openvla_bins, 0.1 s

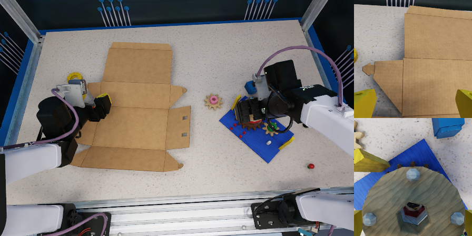R 253 -25 698, -6 5 100, 98 -19 7, 92. L -272 -72 711, 18 -66 73, 98 5 -19, 75. Camera 696, -1 -42 -91

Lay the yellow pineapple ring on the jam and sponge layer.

139 125 118 126 132 138 255 112 114 133 117 122 148 201
